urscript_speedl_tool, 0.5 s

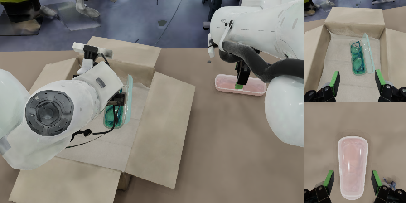R 274 780 718, 1 100 -1, 16 1 99, 76. L -124 638 530, 7 71 70, 99 0 -10, 71. Camera 826, 0 78 62, 100 0 0

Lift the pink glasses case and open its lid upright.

speedl(in_tool([-0.001, 0.001, 0.028, 0.00, 0.00, 0.00]), a=5) # right
rq_move(32) # right
speedl(in_tool([0.000, 0.000, 0.000, 0.00, 0.00, 0.00]), a=5) # left
rq_move(45) # left
